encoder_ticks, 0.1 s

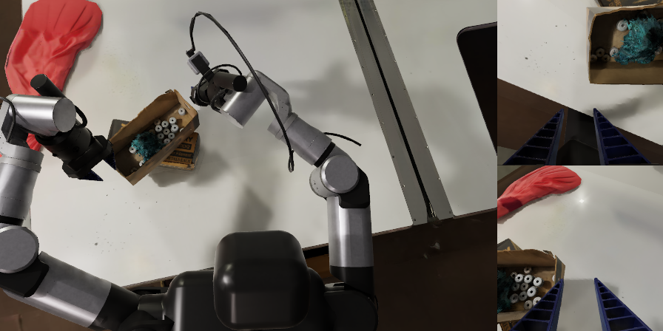R joints -107 -27 68 -52 -86 51 -78, 614 109 268, 57 51 -65, 67 -75 0, 42. L joints 53 135 68 -73 129 100 35, 356 350 278, -13 -11 -99, 67 -75 0, 41. Camera 71 -1 1221, 29 -2 -96, -5 -100 1
834,1736,2825,1452,1070,2627,1159,42,2648,3584,2818,1214,3517,3187,2451,41

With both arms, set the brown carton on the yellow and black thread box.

831,1734,2824,1452,1069,2630,1159,42,2646,3587,2816,1214,3520,3192,2452,42
